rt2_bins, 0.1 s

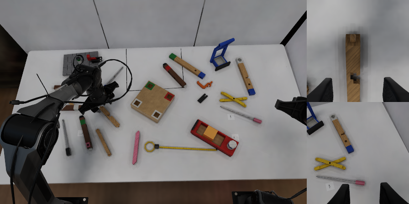R 239 -378 318, 66 -22 -72, -31 -95 1, 28. L 367 202 69, 1 0 -100, 66 -75 1, 47. Camera 1 4 861, 43 1 -90, -3 -100 -2

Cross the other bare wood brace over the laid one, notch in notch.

0 128 128 128 128 128 128 183 128 128 124 128 129 128 132
